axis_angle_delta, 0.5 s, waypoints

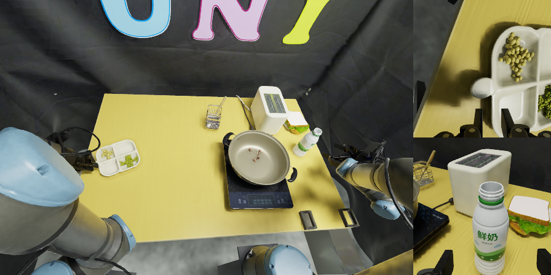R 422 -665 152, 78 45 -44, 51 -86 1, 88. L 408 350 46, 18 -40 -90, 36 -82 44, 23. Camera 0 0 854, 56 -14 -82, -8 -99 12

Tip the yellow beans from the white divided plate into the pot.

right position: 0.0 0.0 0.0; rotation: 0.26 0.84 -0.48 0.1
left position: 0.5 -1.1 -2.5; rotation: 0.12 0.87 -0.48 0.5; gripper: 0.0
